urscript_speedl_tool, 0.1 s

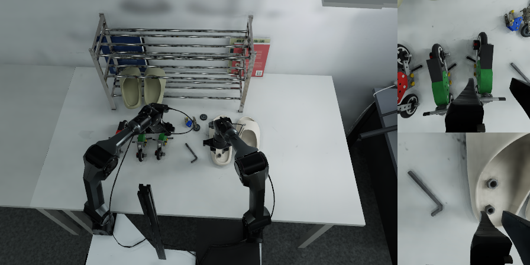R 72 1289 668, 0 100 0, 100 0 -2, 28. L -182 1233 735, 7 97 24, 98 -1 -21, 61. Camera 1351, -1 86 51, 100 1 0

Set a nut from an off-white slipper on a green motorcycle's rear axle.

speedl(in_tool([-0.018, 0.008, 0.056, 0.05, -0.01, 0.17]), a=5) # right
rq_move(186) # right
speedl(in_tool([0.002, -0.005, 0.078, 0.04, -0.01, -0.01]), a=5) # left
rq_move(102) # left
